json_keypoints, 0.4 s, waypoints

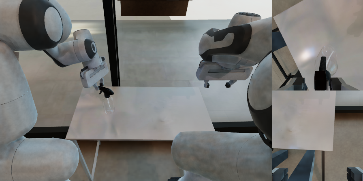R 321 -379 336, -3 2 -100, 0 -100 -2, 78. L 484 144 196, -33 -22 -92, 90 -37 -23, 31. Camera -210 -14 814, 73 -4 -69, -4 -100 1
{"right": {"points": [324.6, -380.5, 455.5, 320.5, -329.6, 336.4, 320.8, -427.6, 334.8]}, "left": {"points": [522.9, 170.3, 306.6, 506.9, 134.5, 190.3, 460.6, 153.6, 202.1]}}

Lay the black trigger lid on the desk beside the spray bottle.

{"right": {"points": [324.6, -380.5, 455.5, 320.7, -329.6, 336.4, 320.8, -427.6, 334.8]}, "left": {"points": [522.5, 167.3, 296.4, 499.1, 134.6, 182.2, 470.1, 146.9, 189.2]}}
